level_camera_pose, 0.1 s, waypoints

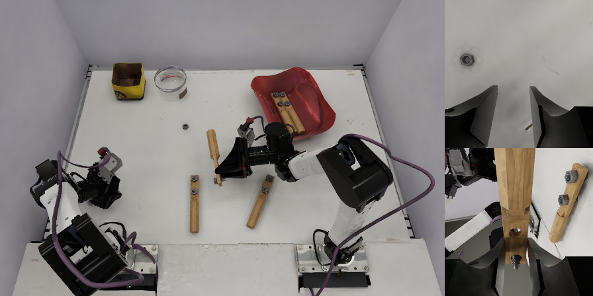R -3 844 390, -98 22 -2, 22 98 1, 26. L -332 899 355, 44 71 55, 78 0 -63, 42. Camera 978, 0 87 49, 100 0 0
R499711348402522498522598501026 L417725339544571555578500437042

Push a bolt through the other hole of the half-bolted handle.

R499711348402522499522598501000 L410727334538578549583495444043
